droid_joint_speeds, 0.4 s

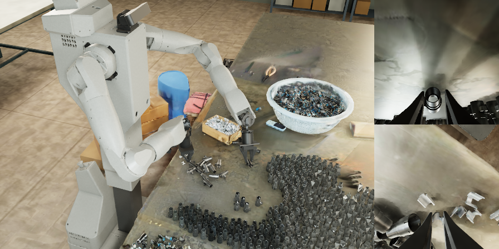R joints -46 -31 92 109 60 36 76, 356 35 17, 13 2 -99, -51 86 -5, 15. L joints 65 41 -97 -77 -125 -34 -20, 649 131 19, 22 -36 -90, 86 52 0, 27. Camera 899 -1446 1310, -29 77 -56, 94 35 0

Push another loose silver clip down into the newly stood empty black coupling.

[0.00, 0.00, 0.00, 0.00, 0.02, 0.00, -0.01, 0.90, 0.00, 0.00, 0.00, -0.01, 0.00, 0.00, 0.02, 0.81]
